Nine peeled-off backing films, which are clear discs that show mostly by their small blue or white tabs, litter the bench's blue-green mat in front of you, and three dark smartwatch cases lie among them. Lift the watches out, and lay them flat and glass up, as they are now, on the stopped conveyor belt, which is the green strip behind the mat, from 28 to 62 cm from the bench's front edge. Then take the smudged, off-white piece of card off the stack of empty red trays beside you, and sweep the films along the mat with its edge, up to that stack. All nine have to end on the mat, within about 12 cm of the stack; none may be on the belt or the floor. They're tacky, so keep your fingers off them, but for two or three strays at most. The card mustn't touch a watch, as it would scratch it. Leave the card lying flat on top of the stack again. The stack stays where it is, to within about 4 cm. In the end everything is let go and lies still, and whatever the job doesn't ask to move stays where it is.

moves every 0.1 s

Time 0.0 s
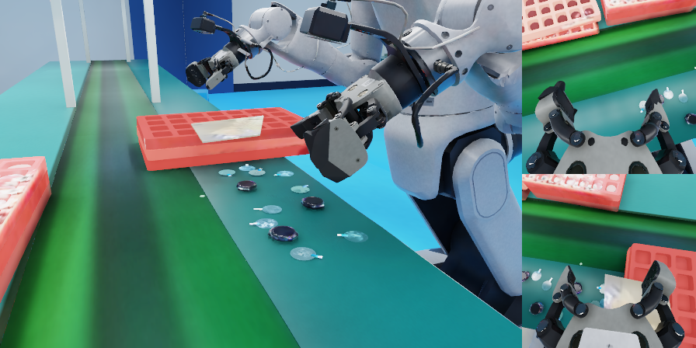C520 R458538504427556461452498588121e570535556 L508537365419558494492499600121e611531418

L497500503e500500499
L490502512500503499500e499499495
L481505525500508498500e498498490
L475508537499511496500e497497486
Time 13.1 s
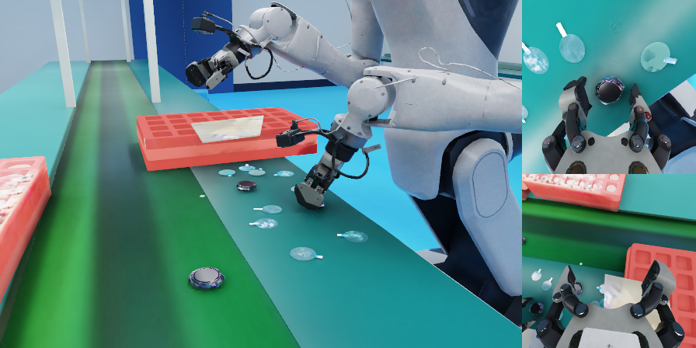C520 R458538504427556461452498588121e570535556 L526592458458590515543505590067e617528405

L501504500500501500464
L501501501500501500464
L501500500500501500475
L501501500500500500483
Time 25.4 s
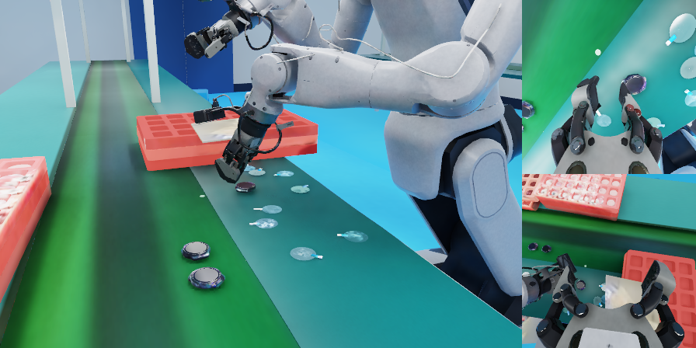C520 R458521504427556461452498588121e553529571 L483582470460590518549505587032e576523418

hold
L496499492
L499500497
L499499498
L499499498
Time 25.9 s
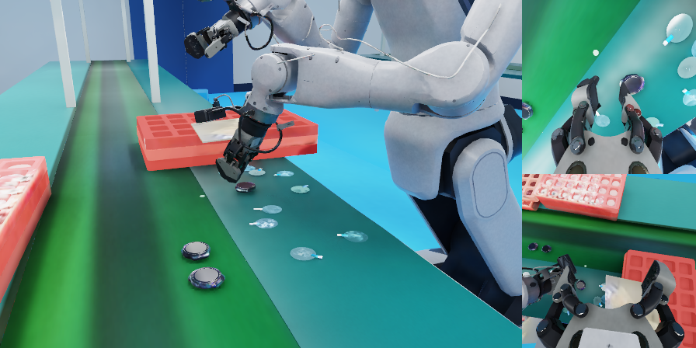C520 R458521504427556461452498588121e553529571 L483582470460590518549504587032e576523418

L502500503500508500536
L506500509500516500536
L506501510499518500525
L506501509499518500507
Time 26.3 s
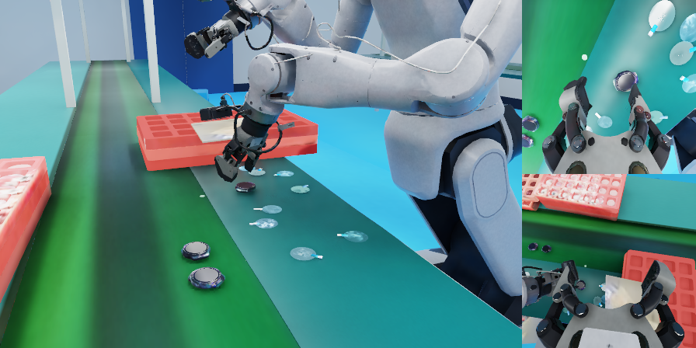C520 R458521504427556461452498588121e553529571 L485582474465590527567504574067e574522416

L505501507500519501500
L504501506500519501500
L505502505499518500500
L504501506499518500500
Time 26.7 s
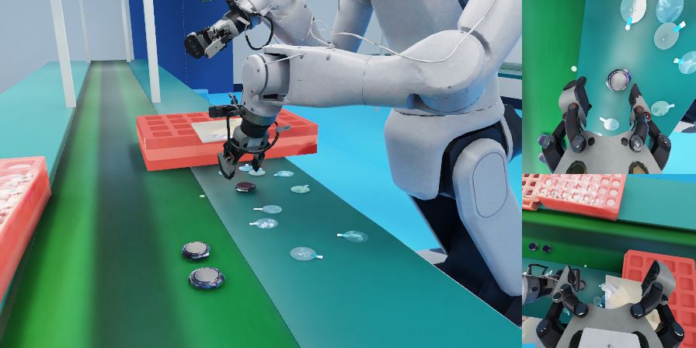C520 R458521504427556461452498588121e553529571 L488582477473590536585505553068e571519414

L504502506499519500500
L504502506500519500500
L504504507500518500500
L504507508499518501500
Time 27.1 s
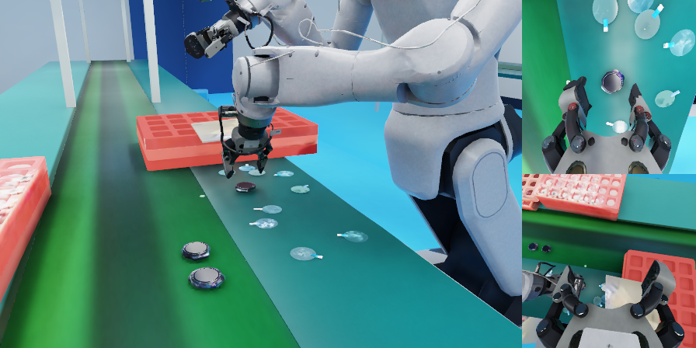C520 R458521504427556461452498588121e553529571 L490584479484589542596505527068e566516413

L503512505499512501500
L501513502499505500500
L501513500499503499500e491492498
L501510502e490491496
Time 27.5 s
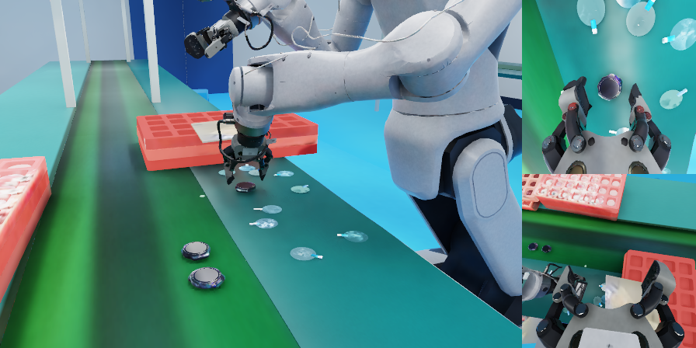C520 R458521504427556461452498588121e553529571 L490588481487589543598505519068e563513414

L500509499499502501500
L501509498
L501508498499501500500
L501507500
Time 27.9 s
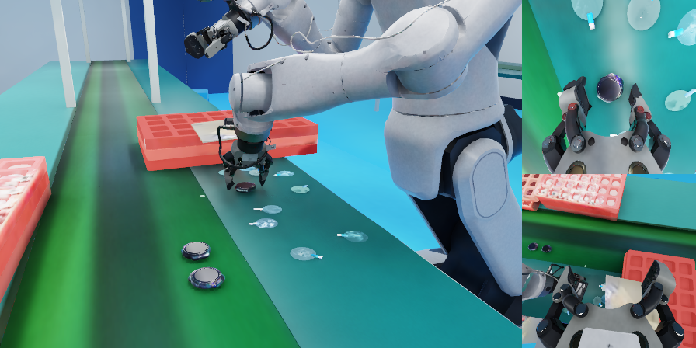C520 R458521504427556461452498588121e553529571 L490591480488590543598505518068e562512414

L500507502500502500500e492493500
L500504501500502500463e493493498
L499502497499501500463
L500500499500500500475
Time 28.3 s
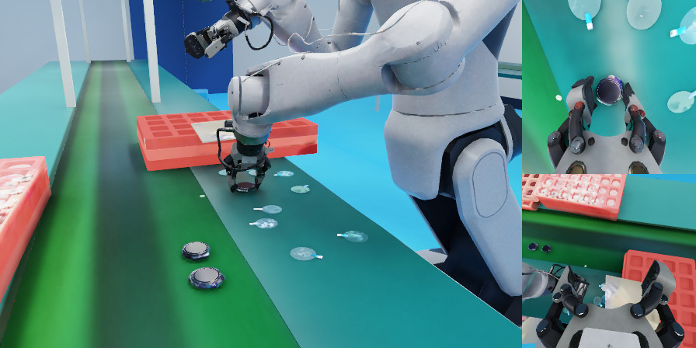C520 R458521504427556461452498588121e553529571 L490593481488590543599505516046e560510413

L501501500500500500486
L501501500500500500486
L500500500500500500486
L500500500
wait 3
L496481491500498500490
L491462481500497500490
L481467472500492501490
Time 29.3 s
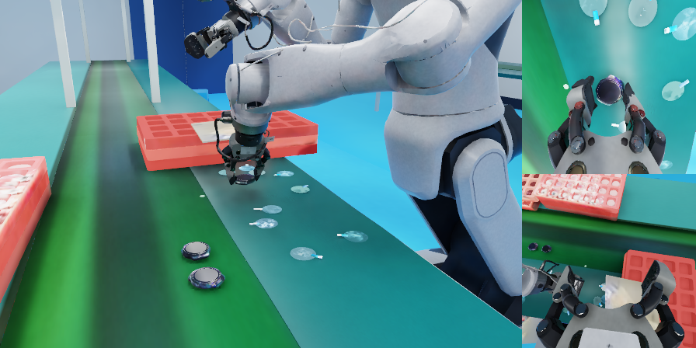C520 R458521504427556461452498588121e553529571 L490586477489590543598504518046e561510409

L479484468500488502490
L482495467500487501490e501493483
L483497467500486500490e502494485
L481498466499485500490
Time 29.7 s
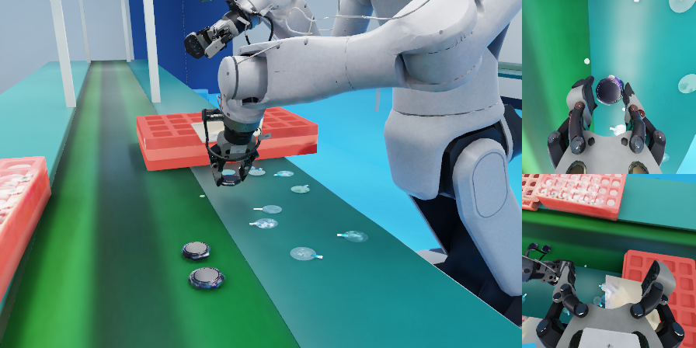C520 R458521504427556461452498588121e553529571 L481582463479590539592505538046e562507403

L486499474500488500490
L487501474500487500490
L484501470500483500490
L488500476500488500490
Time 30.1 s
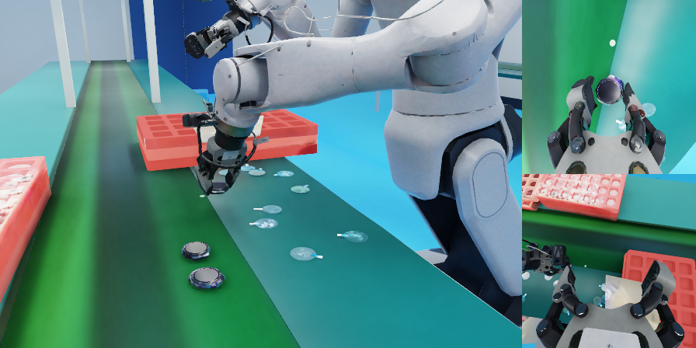C520 R458521504427556461452498588121e553529571 L476582452471590534583506556046e563508400

L489500476500488500490
L485500471500485500490
L488501473500487499490
L487502474500489499490
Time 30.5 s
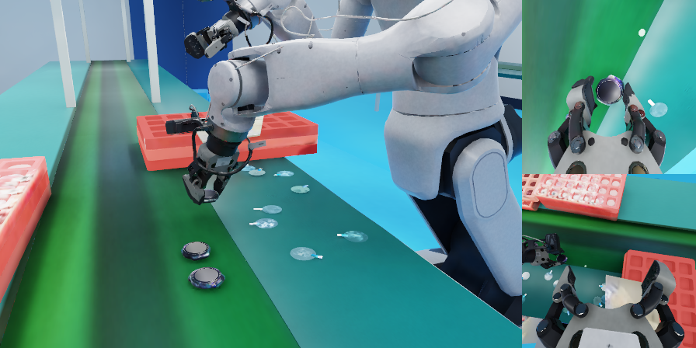C520 R458521504427556461452498588121e553529571 L471583443466590528572505569046e564507399

L484502472501488500490
L483502470500487501490
L489500482500492501490
L493506490500496500490
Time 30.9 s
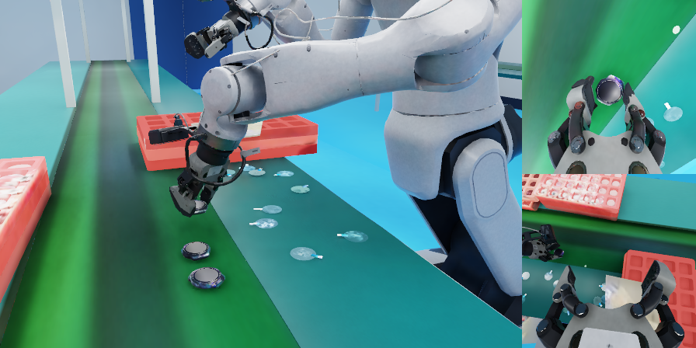C520 R458521504427556461452498588121e553529571 L466585433462590523562505579046e563507399

L493511492
L494513492500498500490
L496510493
L497508496
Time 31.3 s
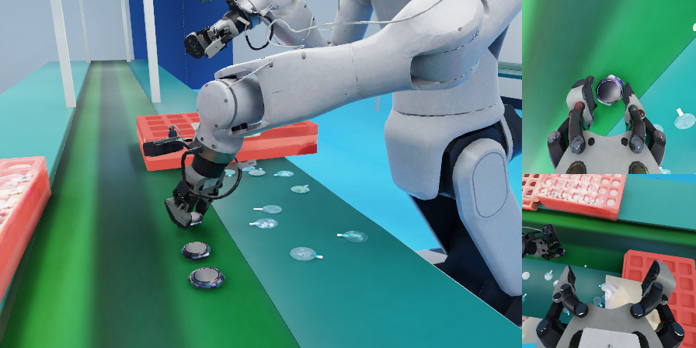C520 R458521504427556461452498588121e553529571 L465590430462590523560505580046e561507402

L497506496
L497505497500499500490
L497504497
L497504498
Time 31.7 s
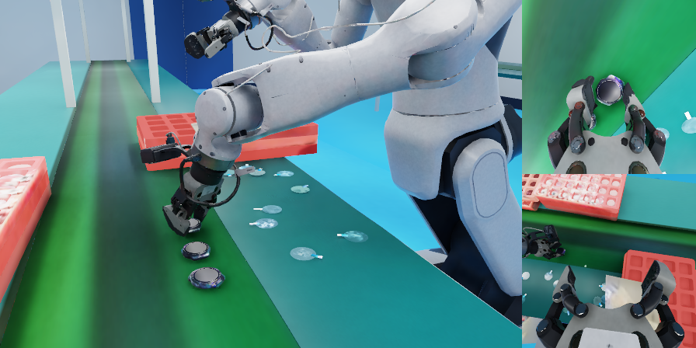C520 R458521504427556461452498588121e553529571 L464592429462590522559505581046e560506403

L497504498
L498503499
L499501500500499500523
L499500500500499500523
